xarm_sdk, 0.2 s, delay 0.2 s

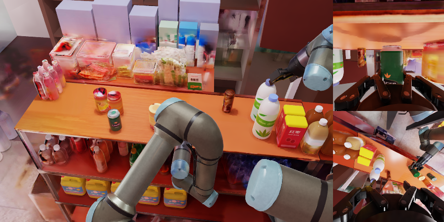R 373 -352 415, 46 5 -89, -2 100 4, 88. L 566 -55 99, 91 -42 -1, 42 91 0, 63. Camera -331 309 1094, 69 -20 -70, -28 -96 0
right.set_servo_cartesian([373.2, -352.2, 415.4, 177.3, 27.6, 179.9])
right.set_gripper_position(850)
left.set_servo_cartesian([565.7, -54.5, 99.3, -178.3, 89.5, 157.0])
left.set_gripper_position(614)

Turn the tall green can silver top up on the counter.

left.set_servo_cartesian([557.3, -88.6, 136.4, -90.8, 60.6, 243.9])
left.set_gripper_position(218)
